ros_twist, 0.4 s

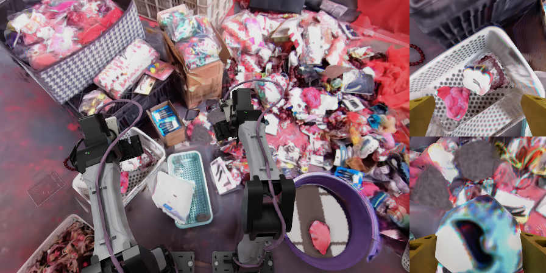R 442 -100 111, 35 11 -93, 32 -95 1, 75. L 334 266 187, 43 14 -89, 31 -95 0, 91. Camera 63 5 884, 41 -1 -91, 0 -100 1

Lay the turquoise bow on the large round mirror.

right_twist: {linear: {x: -0.105, y: -0.099, z: 0.089}, angular: {x: 0.00, y: 0.01, z: 0.00}}
right_gripper: {position: 0.068}
left_twist: {linear: {x: 0.000, y: 0.000, z: 0.000}, angular: {x: 0.00, y: 0.00, z: 0.00}}
left_gripper: {position: 0.092}
